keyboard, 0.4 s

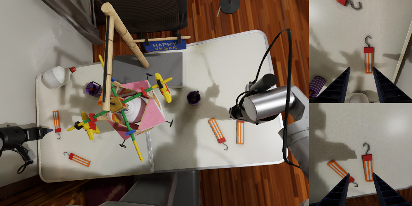R 203 808 24, -4 100 -5, 99 3 -17, 51. L -673 779 -31, 3 100 5, -99 4 -14, 50. Camera 903, -19 98 12, 98 19 0

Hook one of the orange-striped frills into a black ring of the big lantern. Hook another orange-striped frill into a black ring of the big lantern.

R> d10 f3 s1 i1 q4 l2 x1 L> a10 f11 s1 k1 q2 j2
